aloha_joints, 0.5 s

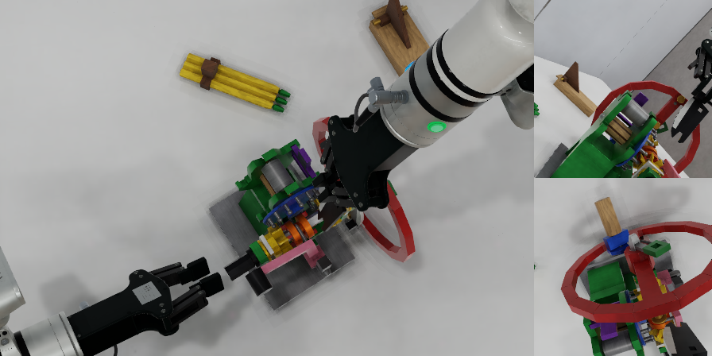R joints 86 78 -163 -56 -40 -63 -71, 351 -13 211, -15 44 -89, -98 -19 7, 8. L joints -4 -104 98 46 55 79 -97, 291 116 133, 36 -91 -20, -60 -39 70, 28. Camera 165 64 935, 27 -3 -96, -11 -99 0
[-0.074, -1.815, 1.718, 0.807, 0.958, 1.375, -1.688, 0.47, 1.508, 1.359, -2.843, -0.985, -0.701, -1.102, -1.235, 0.14]

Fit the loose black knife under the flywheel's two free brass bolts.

[-0.175, -1.852, 1.748, 0.776, 1.075, 1.276, -1.412, 0.48, 1.715, 1.535, -2.833, -0.798, -0.961, -1.316, -1.281, 0.00]
